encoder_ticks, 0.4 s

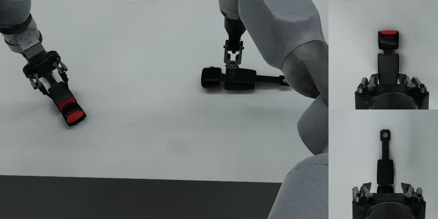R joints -4 74 -26 46 150 25 85, 639 -165 77, 2 9 -100, -100 8 -1, 73. L joints -16 -63 97 -44 -8 -32 55, 610 285 23, -3 -2 -100, -63 77 0, 48. Camera -4 -204 862, 54 20 -82, 10 -98 -17
1999,2892,1750,2573,3755,2330,3014,73,1866,1329,3152,1548,1959,1689,2676,48

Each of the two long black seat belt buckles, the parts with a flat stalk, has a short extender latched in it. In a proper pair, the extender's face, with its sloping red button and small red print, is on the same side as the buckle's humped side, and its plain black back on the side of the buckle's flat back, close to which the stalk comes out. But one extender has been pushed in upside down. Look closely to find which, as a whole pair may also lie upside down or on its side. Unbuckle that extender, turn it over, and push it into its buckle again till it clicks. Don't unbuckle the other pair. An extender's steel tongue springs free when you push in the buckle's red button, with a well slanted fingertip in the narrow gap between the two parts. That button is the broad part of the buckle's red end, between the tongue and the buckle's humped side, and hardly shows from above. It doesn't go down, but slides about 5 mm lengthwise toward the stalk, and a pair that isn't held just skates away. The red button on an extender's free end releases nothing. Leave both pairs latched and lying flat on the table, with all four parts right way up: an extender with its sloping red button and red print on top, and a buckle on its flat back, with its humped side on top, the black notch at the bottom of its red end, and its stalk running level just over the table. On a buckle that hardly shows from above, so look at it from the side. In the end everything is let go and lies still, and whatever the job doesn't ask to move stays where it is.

2004,2900,1745,2558,3750,2333,3018,75,1868,1325,3153,1545,1961,1684,2675,5
